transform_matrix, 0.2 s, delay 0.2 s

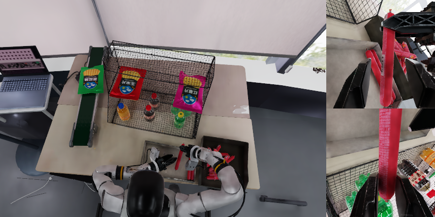R 265 -138 107, 41 54 -73, -7 82 57, 16. L 215 -94 100, 50 -85 -18, -47 -44 77, 39. Camera -10 -43 1113, 44 1 -90, 5 -100 1
right matrix: -0.909 -0.068 0.412 0.265 0.184 0.820 0.543 -0.138 -0.375 0.569 -0.732 0.107; gripper: 0.016
left matrix: 0.729 -0.472 0.495 0.215 0.295 -0.436 -0.850 -0.094 0.617 0.766 -0.179 0.100; gripper: 0.039

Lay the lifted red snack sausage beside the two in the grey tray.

right matrix: -0.905 -0.063 0.420 0.266 0.196 0.815 0.545 -0.139 -0.376 0.576 -0.726 0.109; gripper: 0.000
left matrix: 0.730 -0.471 0.495 0.215 0.296 -0.435 -0.850 -0.094 0.616 0.767 -0.178 0.100; gripper: 0.038
